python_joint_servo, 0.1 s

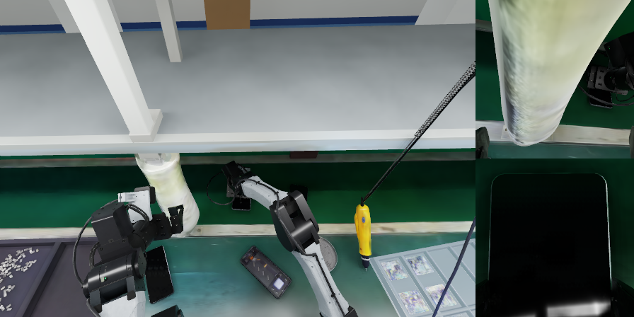R joints 32 142 114 -37 18 33, 509 31 11, 50 -5 -87, -9 -100 1, 80. L joints 22 45 59 -50 25 1, 250 252 300, 84 -12 -53, 1 -97 23, 98. Camera -54 38 839, 68 1 -74, 0 -100 -2
right.servo_j([0.560, 2.484, 1.984, -0.643, 0.313, 0.584])
right.gripper.move(0.080)
left.servo_j([0.379, 0.780, 1.029, -0.867, 0.440, 0.015])
left.gripper.move(0.098)

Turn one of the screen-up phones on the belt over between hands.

right.servo_j([0.550, 2.452, 2.011, -0.719, 0.291, 0.571])
right.gripper.move(0.064)
left.servo_j([0.350, 0.731, 0.947, -0.895, 0.695, -0.293])
